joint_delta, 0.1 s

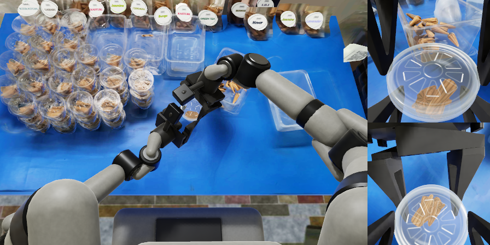R joints -37 27 -49 -85 -17 -4 -80, 437 -11 85, -26 37 -89, 80 60 1, 68. L joints -1 39 -45 -100 19 -10 -4, 432 -5 48, 67 -70 -23, -72 -69 0, 54. Camera 42 36 869, 41 -2 -91, -2 -100 2

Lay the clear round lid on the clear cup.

R498496491506497495511514 L499500499498499501501496
